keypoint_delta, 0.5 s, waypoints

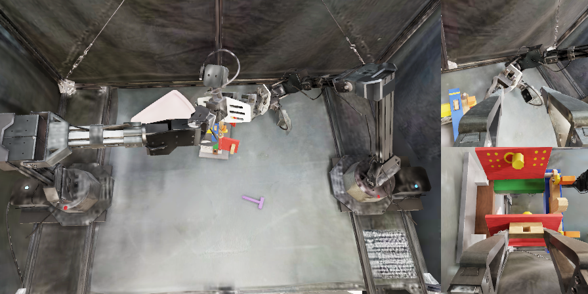R 64 766 413, -85 1 -52, 0 -100 0, 42. L 71 598 374, 57 44 69, 81 -44 -39, 50. Camera 869, 1 94 35, 100 -1 0

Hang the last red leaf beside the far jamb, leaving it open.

R499512500500457500500541501 L500500500504498499496502502
